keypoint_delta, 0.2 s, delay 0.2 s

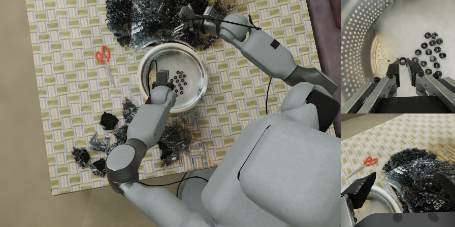R 4 1226 564, -75 56 37, 45 1 89, 100. L -19 1449 358, 0 91 41, 100 1 -1, 14. Camera 1482, 1 99 15, 100 -1 0

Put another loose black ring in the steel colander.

R500500500 L497524508512499502487499501
